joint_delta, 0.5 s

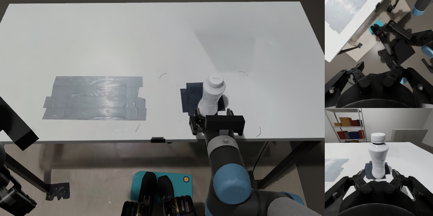R joints -185 -66 129 -219 -86 -2, 623 -149 89, 91 0 -42, 0 -100 0, 85. L joints -203 -113 97 -72 -91 18, 329 252 311, -3 0 -100, -66 -75 2, 85. Camera 207 -3 768, 53 1 -85, 2 -100 0

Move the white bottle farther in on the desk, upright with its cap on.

R507554414532493504496
